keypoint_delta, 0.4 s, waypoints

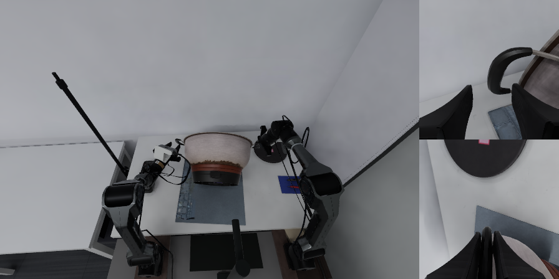R 232 714 574, -15 92 36, 9 37 -92, 12. L -199 725 582, 39 13 91, 92 0 -39, 42. Camera 891, -2 76 65, 100 2 0

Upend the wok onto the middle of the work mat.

R500500500500504489498495512 L507497519506476496517471498
